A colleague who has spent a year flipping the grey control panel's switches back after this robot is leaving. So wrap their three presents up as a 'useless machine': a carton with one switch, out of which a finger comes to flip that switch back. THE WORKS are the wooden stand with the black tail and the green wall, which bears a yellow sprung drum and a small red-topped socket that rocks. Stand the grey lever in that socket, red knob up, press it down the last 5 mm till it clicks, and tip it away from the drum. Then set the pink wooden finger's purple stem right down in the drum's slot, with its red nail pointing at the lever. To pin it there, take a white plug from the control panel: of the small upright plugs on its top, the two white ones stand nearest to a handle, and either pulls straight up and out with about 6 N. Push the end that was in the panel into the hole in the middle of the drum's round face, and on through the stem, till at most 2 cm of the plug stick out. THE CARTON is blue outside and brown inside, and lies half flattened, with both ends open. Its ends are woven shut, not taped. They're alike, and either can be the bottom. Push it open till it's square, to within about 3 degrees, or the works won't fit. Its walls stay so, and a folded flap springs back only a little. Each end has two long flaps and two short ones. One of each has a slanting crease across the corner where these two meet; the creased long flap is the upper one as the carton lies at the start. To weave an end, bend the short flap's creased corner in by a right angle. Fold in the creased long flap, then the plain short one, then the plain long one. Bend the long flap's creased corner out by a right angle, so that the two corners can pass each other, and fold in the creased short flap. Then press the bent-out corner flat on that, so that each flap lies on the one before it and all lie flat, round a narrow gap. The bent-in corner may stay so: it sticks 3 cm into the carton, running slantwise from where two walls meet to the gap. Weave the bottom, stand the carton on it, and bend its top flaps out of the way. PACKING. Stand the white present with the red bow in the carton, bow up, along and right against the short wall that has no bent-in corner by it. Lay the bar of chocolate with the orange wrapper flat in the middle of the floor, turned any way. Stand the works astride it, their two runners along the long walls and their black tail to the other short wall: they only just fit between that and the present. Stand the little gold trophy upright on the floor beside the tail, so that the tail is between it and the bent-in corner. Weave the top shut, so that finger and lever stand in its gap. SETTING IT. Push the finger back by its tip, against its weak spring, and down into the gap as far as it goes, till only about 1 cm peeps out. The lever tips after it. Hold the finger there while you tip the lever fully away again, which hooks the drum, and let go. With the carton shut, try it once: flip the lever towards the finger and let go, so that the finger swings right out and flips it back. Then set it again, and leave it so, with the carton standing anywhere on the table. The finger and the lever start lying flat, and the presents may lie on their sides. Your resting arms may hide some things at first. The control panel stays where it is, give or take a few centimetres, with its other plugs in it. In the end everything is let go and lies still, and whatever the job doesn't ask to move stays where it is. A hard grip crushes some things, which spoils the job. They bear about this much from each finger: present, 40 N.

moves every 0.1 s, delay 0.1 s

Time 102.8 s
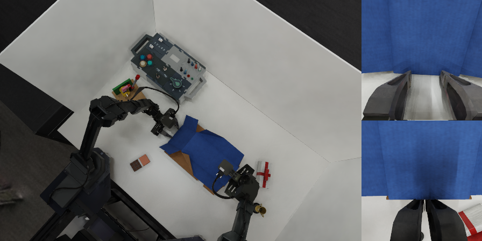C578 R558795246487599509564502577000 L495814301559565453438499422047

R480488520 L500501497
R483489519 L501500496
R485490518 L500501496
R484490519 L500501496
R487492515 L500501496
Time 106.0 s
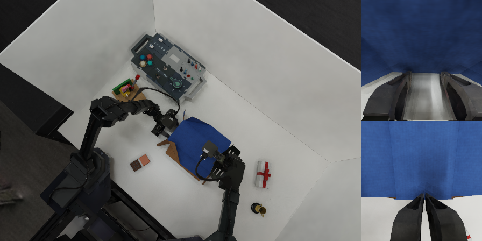C578 R539776265483598513563500578000 L495814300559565452437500422047

R479500525503500503500
R478499528503501503500
R480499525503500502500
R482500522502500502500
R486500520502501502500
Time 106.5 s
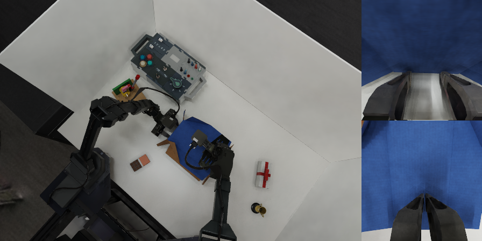C578 R528776276479596516562501578000 L495814300559565452437500422047

R488499518
R490499515502500501500
R492499513
R496499508
R499501506502501501500
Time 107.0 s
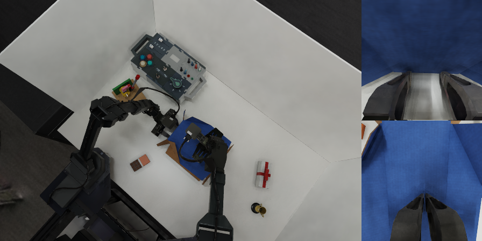C578 R522777282477596517562501578000 L495814300559565452437500422047

R500504504
R501505504
R501507503
R500507503
R500506503
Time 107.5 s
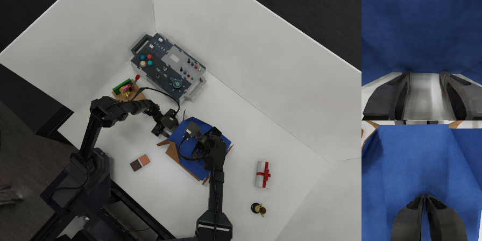C578 R521779284476595519563501578000 L495814300559565452437500422047

R501502502
R503500501
R503499501
R503499501
R503499501
R503499501
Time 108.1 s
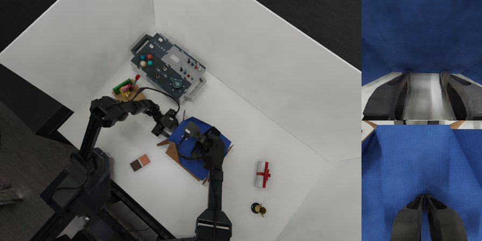C578 R521780285476595519563501578000 L495814300559565452437500422047

R503499500
R503499500
R502499500
R502499500
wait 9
R501501499
hold
hold
hold
R500508498
R500509498
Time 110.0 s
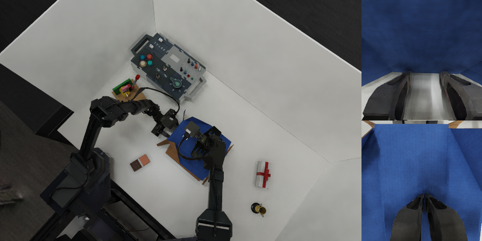C578 R521780285476595520563500578000 L495814300559565452437500422047

R501509497
R501510496
R501510496
R501511496
R502512495
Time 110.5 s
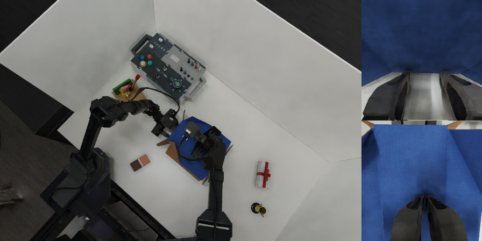C578 R521780286476595521563498578000 L495814300559565452437500422047

R502512495
R502513494
R502513494
R502514494497500500500
R502514494497500500500
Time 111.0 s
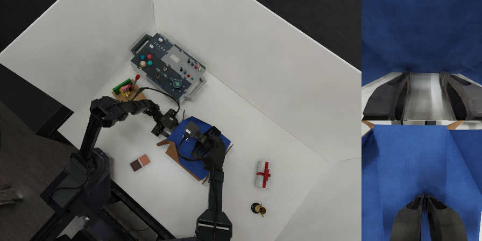C578 R521780286476594522563498578000 L495814300559565452437500422047

R503514494497500500500
R503515494497500500500
R503515494497500500500
R503516493496500500500
R504516493496500499500
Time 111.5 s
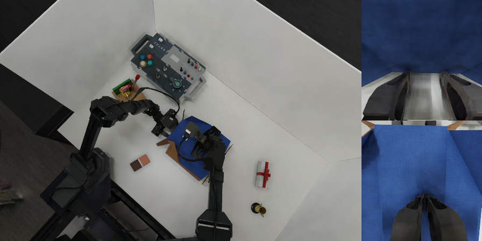C578 R521780286475594523562498578000 L495814300559565452437500422047

R504516493496500499500
R506516491496501500500
R508516490496501500500
R510517489496501499500
R511517488496501499500
R511517488495501499500
R509517489495500499500
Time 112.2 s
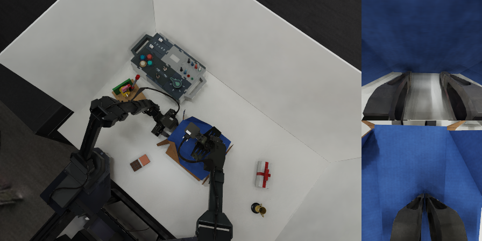C578 R521780285475594524562497578000 L495814300559565452437500422047

R508517490495500500500
R508517491495501500500
R507518490495501500500
R507518491495501500500
R507518491495501499500
R507518491495501500500
R507518491495501499500
R507519491495501500500
R507518491495501499500
R507518491495501500500
R507518491495501499500
R508519491495501499500
R507519491495501500500
R507519491495501500500
R508518491496501499500
R507518491495501499500 L486485511
R507518491495501500500 L472470522
